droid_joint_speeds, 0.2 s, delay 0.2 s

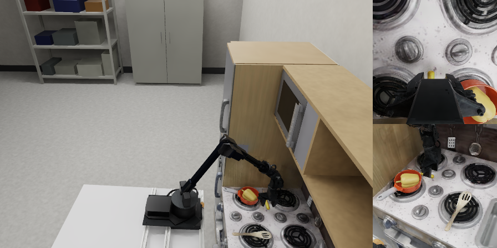R joints 13 33 5 2 52 99, 361 87 44, -4 -1 -100, -100 -5 4, 37. Camera 36 -755 970, -3 85 -53, 100 4 0

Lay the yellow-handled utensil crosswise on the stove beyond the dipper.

[-0.16, -0.32, 0.09, 0.00, 0.24, -0.15, 0.26]
